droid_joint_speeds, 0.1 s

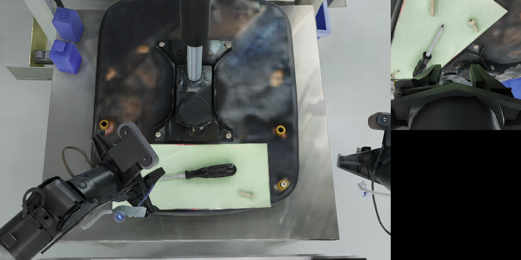R joints -6 55 -42 1 54 -1, 224 -322 126, 48 -7 -88, 12 99 -1, 23. L joints -43 64 -44 -3 35 17, 216 85 136, 45 -46 -76, 81 56 14, 38. Camera 27 3 919, 30 0 -95, -2 -100 0

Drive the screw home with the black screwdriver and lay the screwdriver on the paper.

[-0.01, 0.00, 0.00, 0.01, 0.01, -0.01, 0.72, -0.25, 0.64, -0.73, -0.07, 0.55, 0.23, 0.56]
